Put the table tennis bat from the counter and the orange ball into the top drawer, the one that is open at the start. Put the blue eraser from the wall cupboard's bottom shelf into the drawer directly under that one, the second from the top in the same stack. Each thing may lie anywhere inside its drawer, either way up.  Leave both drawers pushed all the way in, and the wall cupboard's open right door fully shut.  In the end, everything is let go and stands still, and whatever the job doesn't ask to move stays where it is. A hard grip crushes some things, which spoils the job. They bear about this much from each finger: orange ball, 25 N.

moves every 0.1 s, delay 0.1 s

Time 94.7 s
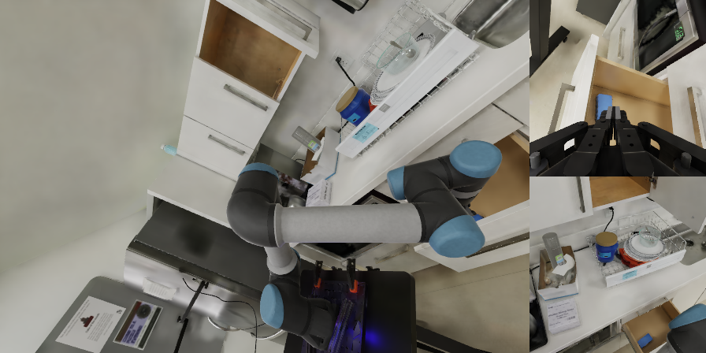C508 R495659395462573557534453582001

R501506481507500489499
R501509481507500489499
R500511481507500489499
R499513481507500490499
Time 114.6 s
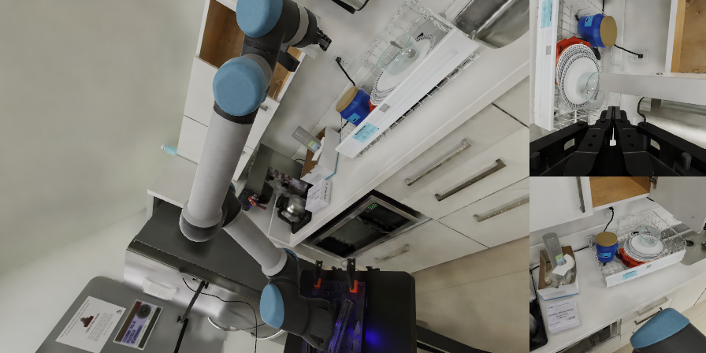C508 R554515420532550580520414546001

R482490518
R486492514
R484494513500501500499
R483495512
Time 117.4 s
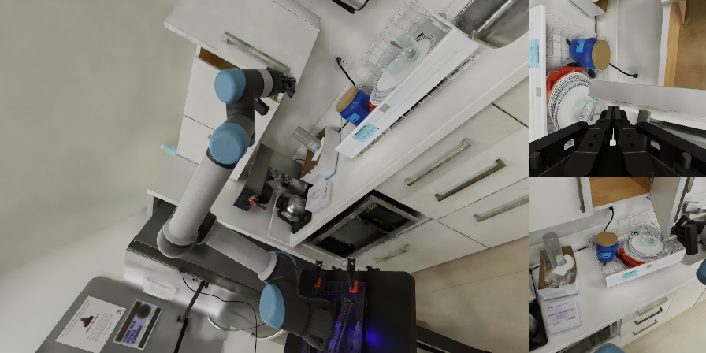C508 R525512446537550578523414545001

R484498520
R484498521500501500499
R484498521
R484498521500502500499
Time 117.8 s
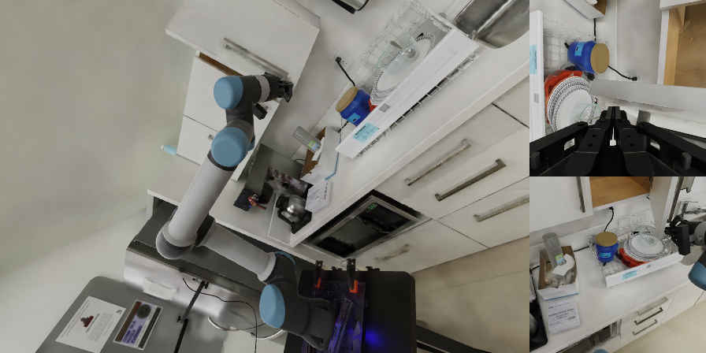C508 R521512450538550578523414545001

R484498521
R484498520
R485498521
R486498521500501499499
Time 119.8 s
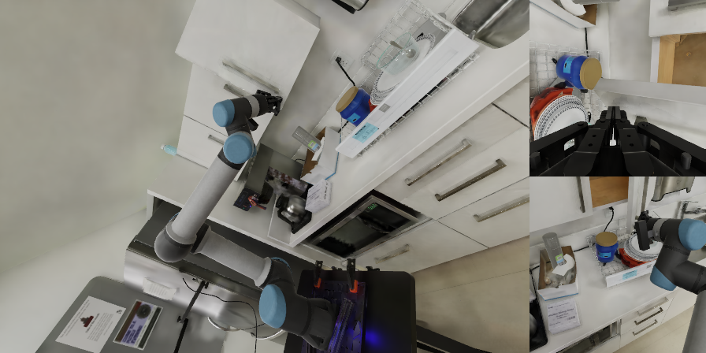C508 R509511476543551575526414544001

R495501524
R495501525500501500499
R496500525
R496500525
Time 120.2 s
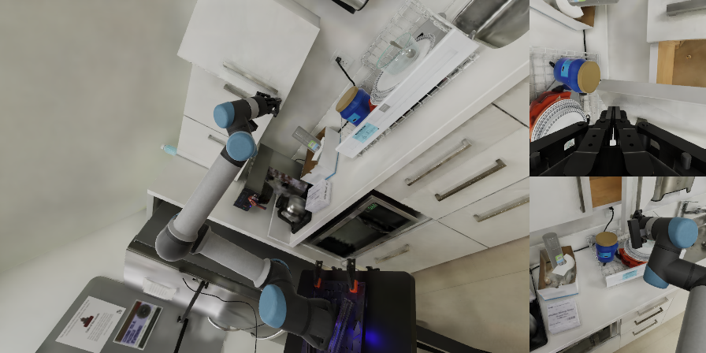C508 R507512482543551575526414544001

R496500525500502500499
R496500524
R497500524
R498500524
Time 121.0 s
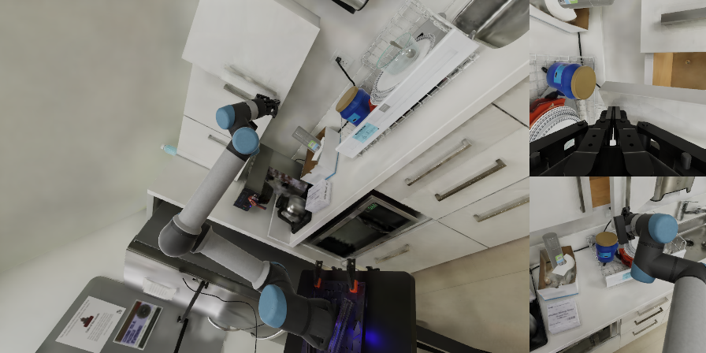C508 R506512494545551574527414543001

R500499526
R500500525
R501500524500501500499
R502500524
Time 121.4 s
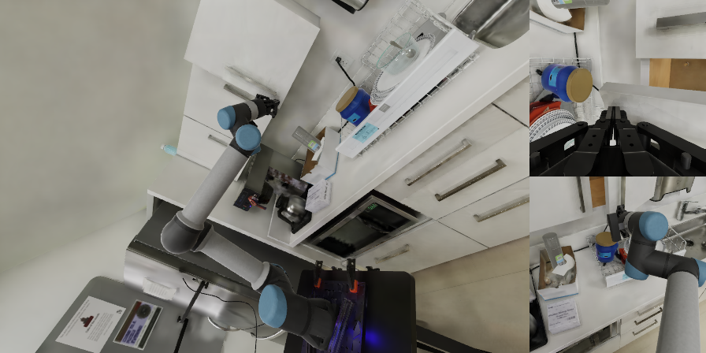C508 R506512500546550573527414542001

R503500524
R503499525500502500499
R504499525
R504499526
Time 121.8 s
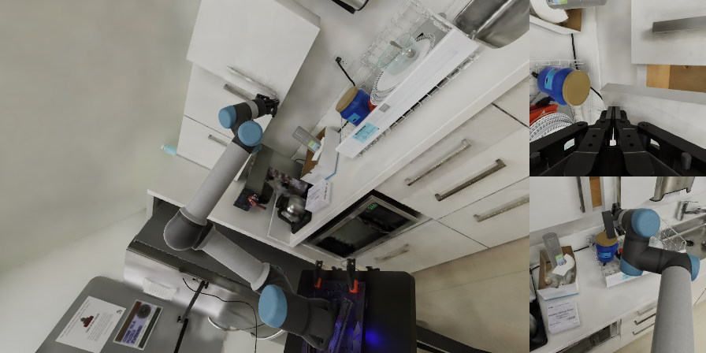C508 R507512505546550573528414542001

R504500525
R504500524
R504500523500501500499
R504500521
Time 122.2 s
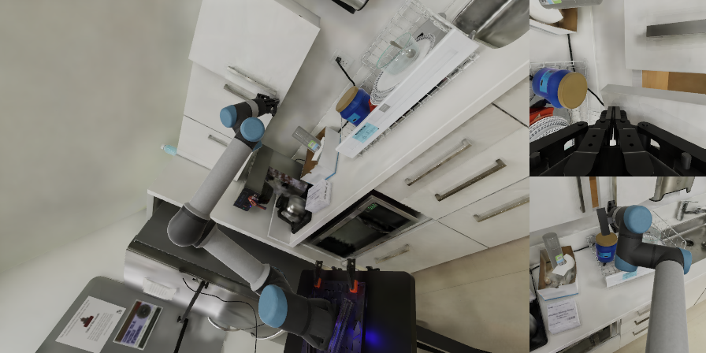C508 R508512511547551572528414542001

R504500520
R504500518
R504500516500501500499
R504500514
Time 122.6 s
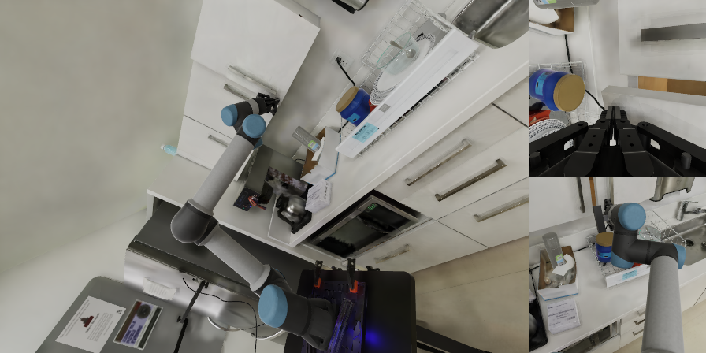C508 R509512516548551572528414542001

R503500513
R503500512
R503500511
R503500510
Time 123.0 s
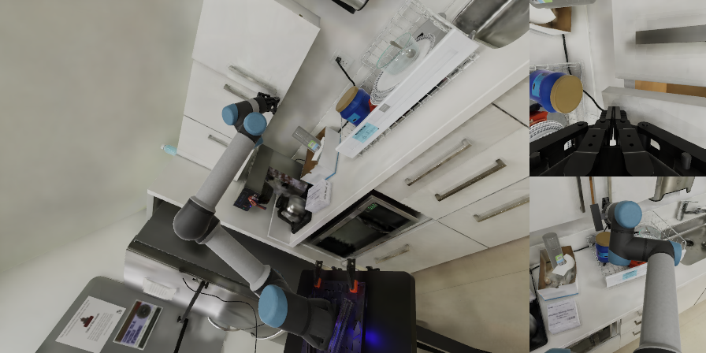C508 R509512519548551571529414542001

R502500509
R502500508500501500499
R502500507
R502500506
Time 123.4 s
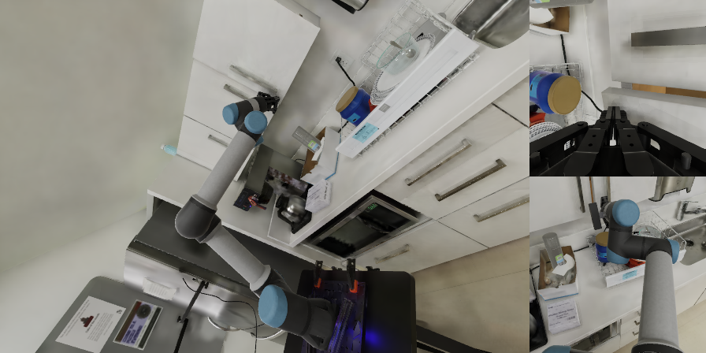C508 R510512521548551571529414542001

R502500506
R501500506
R501500505
R501500505
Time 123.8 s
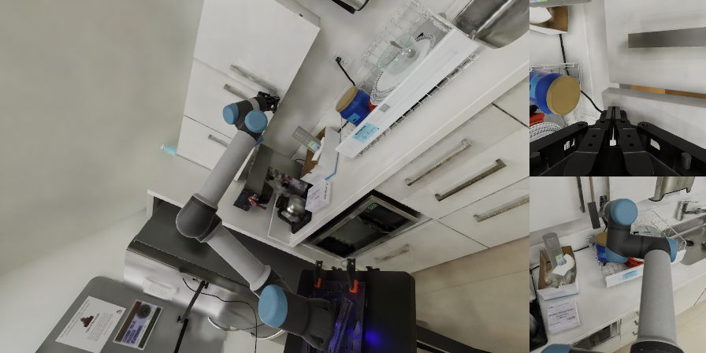C508 R510512522549551571529414542001

R501501505
R501501505
R501501505
R501501505
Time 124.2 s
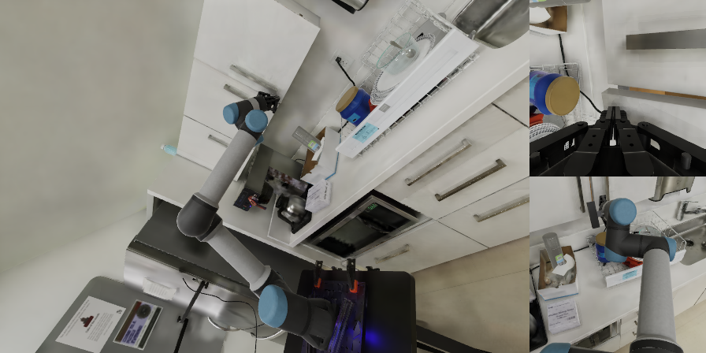C508 R511512523549551571529414542001

R501500505
R501500505
R501500504
R501500503
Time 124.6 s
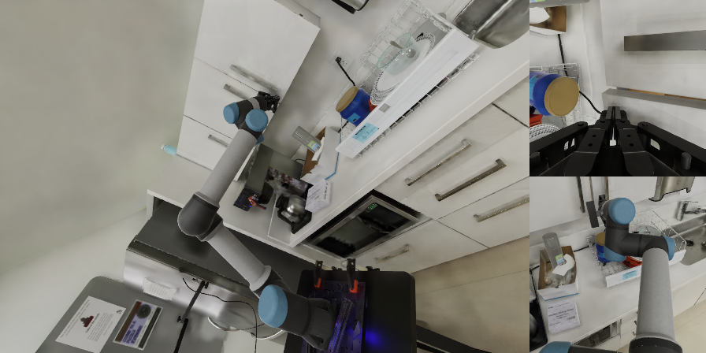C508 R511512524549551571529414542001

R501501502
R501501502
hold
hold
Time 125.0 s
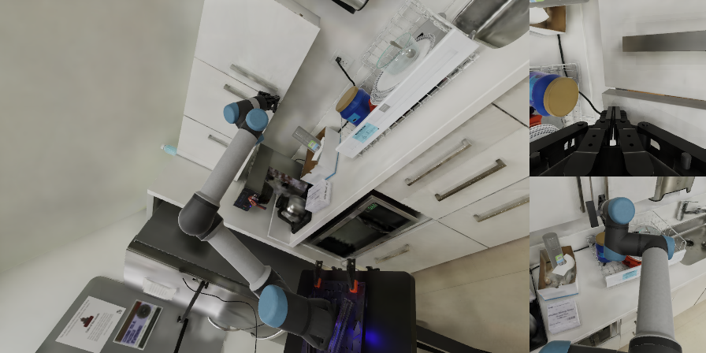C508 R511512525549551571529414542001

hold
R500500501
hold
R501500501
R501499502
R501500502
R501500502
R501500502
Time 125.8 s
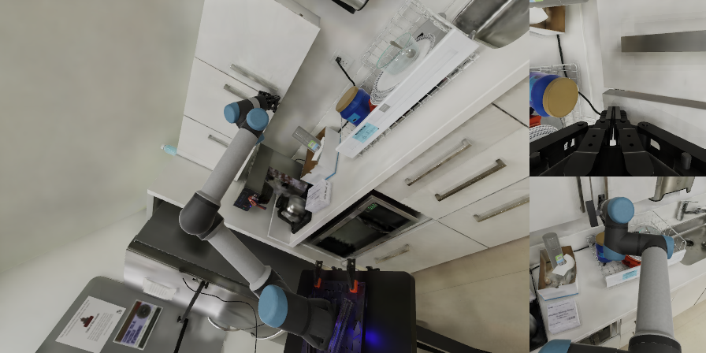C508 R511512525549551571529414542001

R501500502
R501500502
R501500502
R501500502
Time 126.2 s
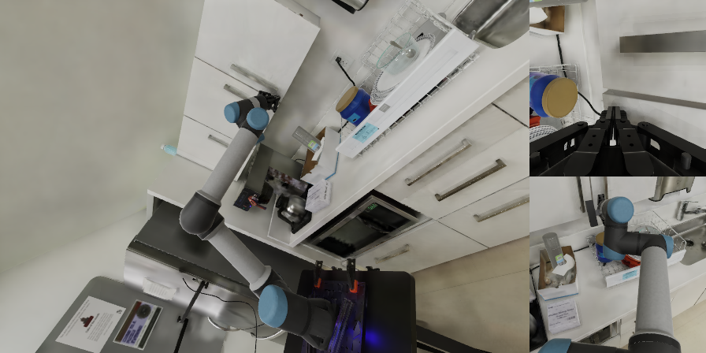C508 R512512526549551571529414542001

R501500502
R501500502
R501500502
R501500502
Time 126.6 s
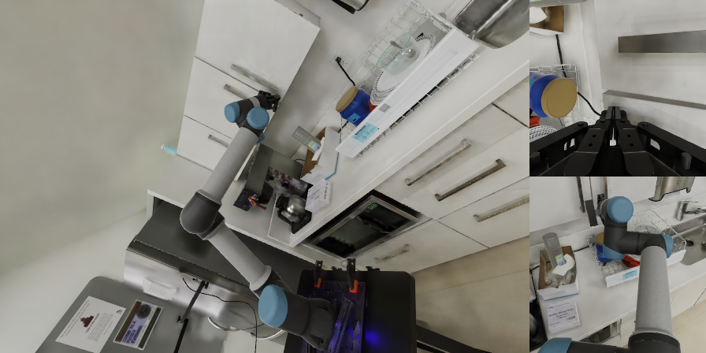C508 R512512526549551571529414542001

R501500502
R501500502
R501500502
R501500502
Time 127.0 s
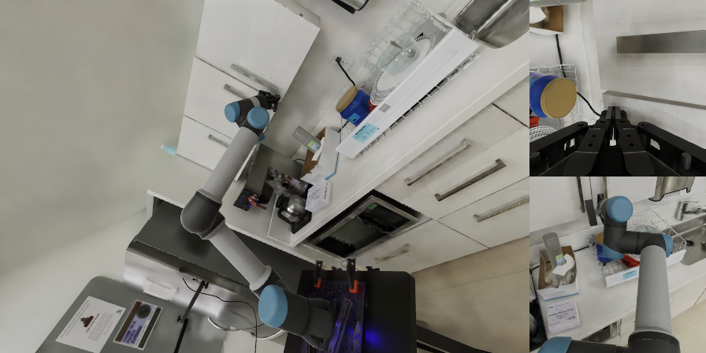C508 R512512527549551571529414542001

R501500501
R501500501
R500500500
hold
R499500499
hold
R498500498
R498500497
R497500496
R497499496
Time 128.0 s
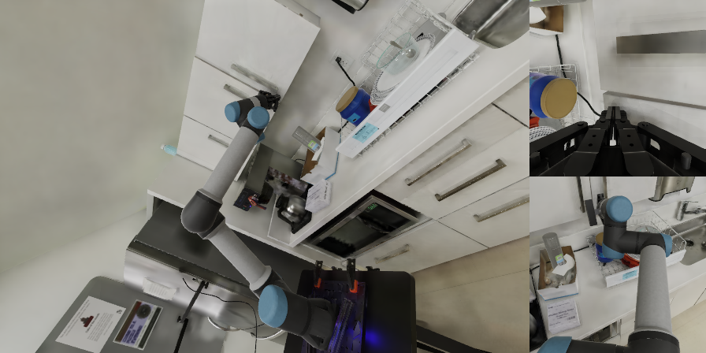C508 R512512527549551571529414542001

R491486482500500500540
R484474469500500500540
R479460458500500500540
R476451451500500500540
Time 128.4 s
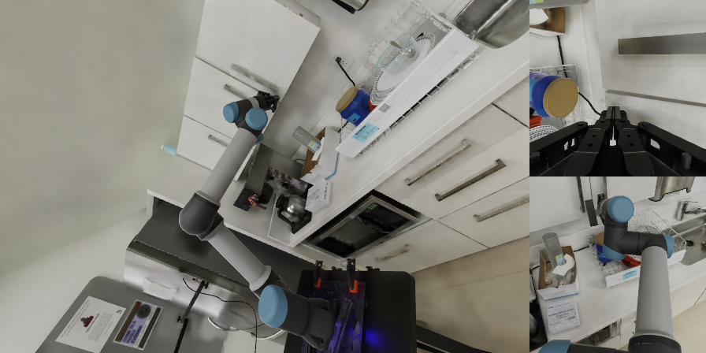C508 R511510524548551571529414542007

R474445448500500499540
R474441447500500499540
R479454459500500499540
R485468471500500500540
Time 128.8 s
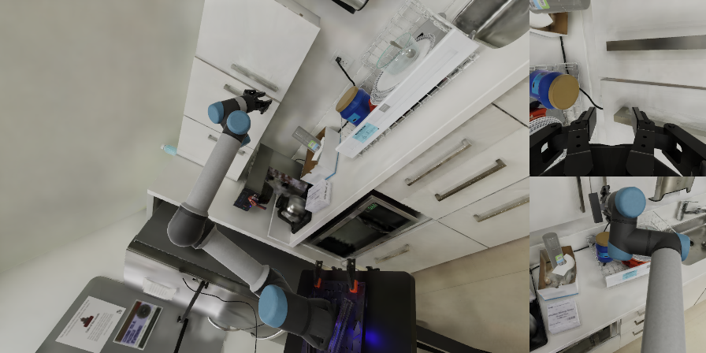C508 R505498513548551571529414542046

R491481483500500500534
R495490490500500500521
R497494494500500500507
R498496495
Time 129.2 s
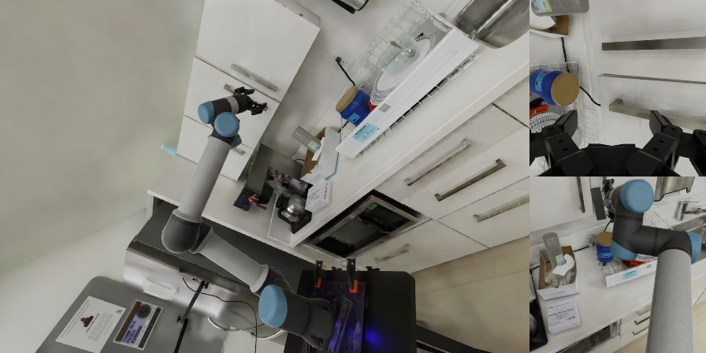C508 R502493508548551571529414542082

R499497496
R500498498
hold
hold
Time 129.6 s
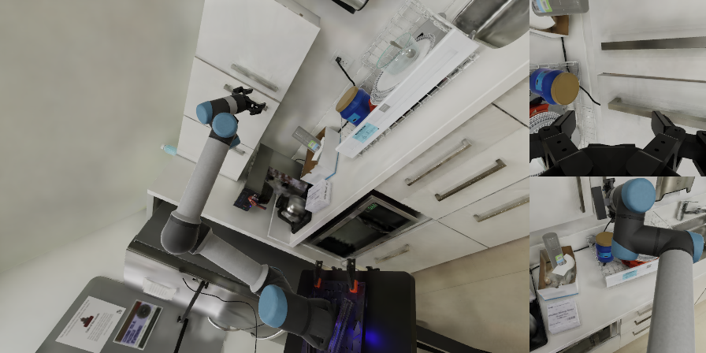C508 R502492507548551571529414542085

hold
hold
hold
hold
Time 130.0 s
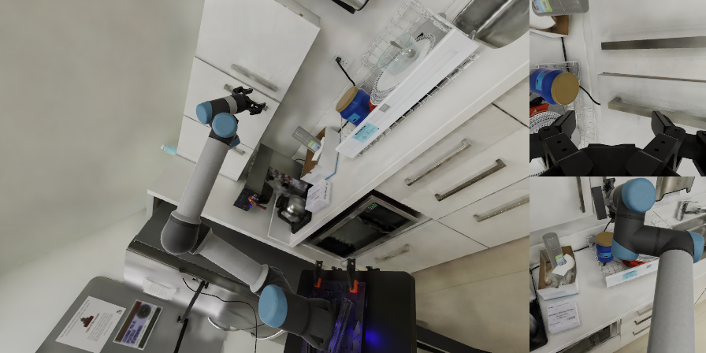C508 R502492507548551571529414542085

hold
hold
hold
hold
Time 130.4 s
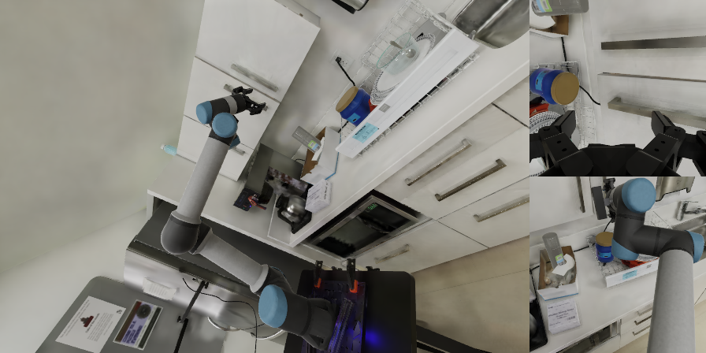C508 R502492507549551571529414542085

hold
hold
hold
hold
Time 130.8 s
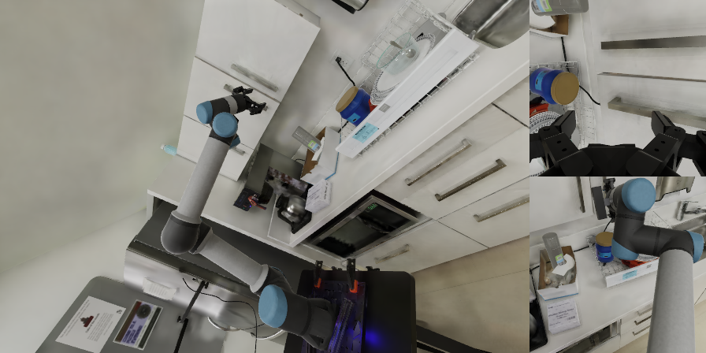C508 R502492507549551571529414542085

done
